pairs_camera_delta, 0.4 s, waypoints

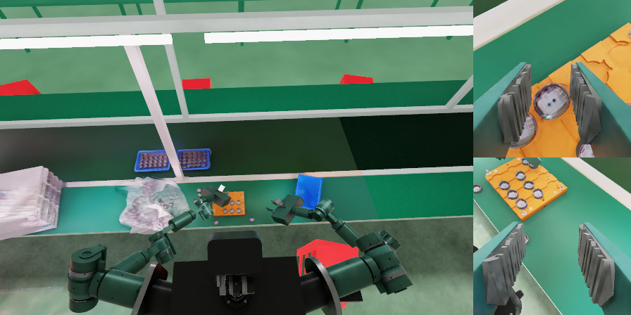R 181 251 1361, -56 1 83, 63 -64 43, 39. L -71 206 1550, 36 -4 93, 84 45 -31, 28. Camera 1440, -1 -57 -82

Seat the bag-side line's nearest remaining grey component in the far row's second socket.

R: rotation rx=+0.0 ry=+0.0 rz=+0.1 grip=-2 | L: position x=+2 y=+1 z=+2 rotation rx=+0.3 ry=+0.2 rz=+0.2 grip=-28
